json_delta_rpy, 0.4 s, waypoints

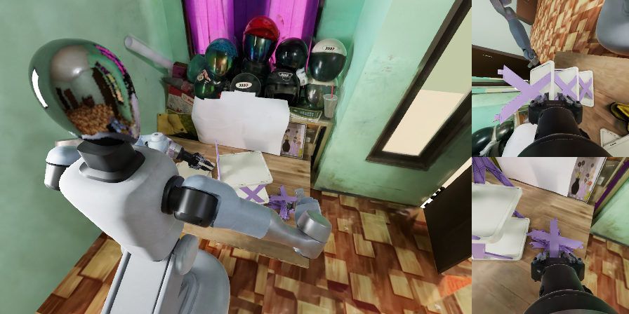R 522 -499 104, 57 20 -79, 43 -90 8, 31. L 434 -48 372, 21 -80 -56, -25 51 -82, 28. Camera -278 -390 1134, 72 21 -66, 28 -96 0

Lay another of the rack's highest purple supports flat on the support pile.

{"right": {"position": {"x": 14.9, "y": 10.3, "z": -54.8}, "rotation": {"roll": 4.1, "pitch": 3.3, "yaw": -6.0}, "grip": 0.00}, "left": {"position": {"x": 0.1, "y": -0.4, "z": 1.1}, "rotation": {"roll": -0.1, "pitch": -0.1, "yaw": -0.1}}}
